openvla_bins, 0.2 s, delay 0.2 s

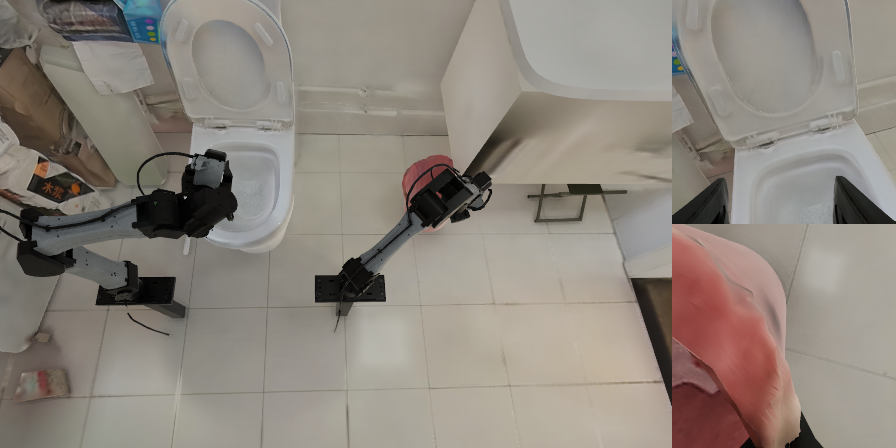R 408 -38 1369, 7 25 96, 29 92 -26, 3. L -282 -141 886, 2 -80 61, 95 19 23, 52. Camera 1505, 5 -38 -92

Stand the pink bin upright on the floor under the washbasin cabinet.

152 129 132 129 135 139 0 128 128 128 128 128 128 136
